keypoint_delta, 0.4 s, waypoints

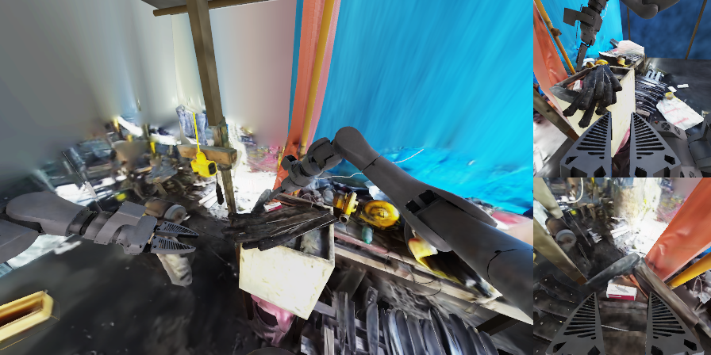R 64 436 597, -31 81 50, 84 -1 54, 95. L -240 424 323, 81 55 19, 15 13 -98, 36. Base. Camera 563, 0 50 87, 100 0 0

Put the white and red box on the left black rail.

R475550517521514503526516474 L500500500 B500500501
